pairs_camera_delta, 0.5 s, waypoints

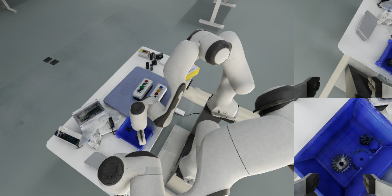R -44 209 974, 0 58 82, -20 -80 56, 68. L -91 347 627, 0 58 81, 1 -81 58, 75. Camera 995, 0 -58 -82

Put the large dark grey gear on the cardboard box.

R: position x=-9 y=+27 z=+31 rotation rx=-0.2 ry=+0.1 rz=-0.1 grip=+1 | L: position x=+0 y=+0 z=+0 rotation rx=+0.1 ry=+0.2 rz=+0.0 grip=+3
